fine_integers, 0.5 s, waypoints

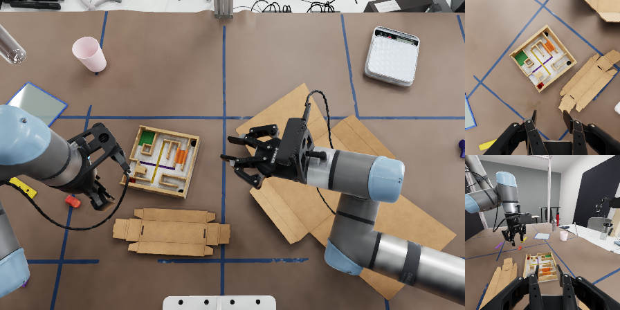R 422 -23 198, 33 87 -36, 94 -35 0, 41. L 353 265 129, 1 -1 -100, -78 -63 0, 60. Camera 189 -20 792, 35 -1 -94, -1 -100 1
42192,-2287,19780,-17828,-12327,-12181,4073,35275,26472,12903,28329,-13510,111,6039

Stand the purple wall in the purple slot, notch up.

42199,-2290,19755,-17838,-12329,-12180,4027,23259,41535,13144,23413,-20882,90,5991
